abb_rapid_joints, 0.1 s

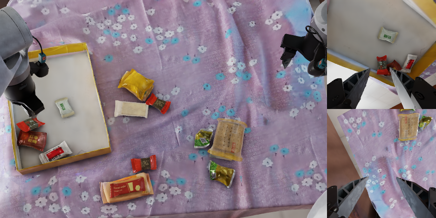R joints 54 -63 -121 -105 6 -32 4, 294 -444 157, 0 0 -100, 71 71 0, 66. L joints 3 -75 27 -49 -27 52 -69, 511 168 89, -7 20 -98, -94 -35 -1, 46. Camera 100 2 825, 34 -17 -93, -44 -90 0
T_ROB_R: MoveAbsJ [54.3,-63.1,-120.7,-104.7,6.2,-31.8,4.4], vmax, fine, tool0;
T_ROB_R: g_MoveTo 65.5;
T_ROB_L: MoveAbsJ [2.8,-75.1,27.1,-48.9,-26.5,51.8,-68.5], vmax, fine, tool0;
T_ROB_L: g_MoveTo 45.7;

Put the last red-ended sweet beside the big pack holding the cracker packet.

T_ROB_R: g_MoveTo 65.3;
T_ROB_L: MoveAbsJ [5.4,-75.3,26.5,-47.3,-26.8,50.5,-66.6], vmax, fine, tool0;
T_ROB_L: g_MoveTo 42.2;
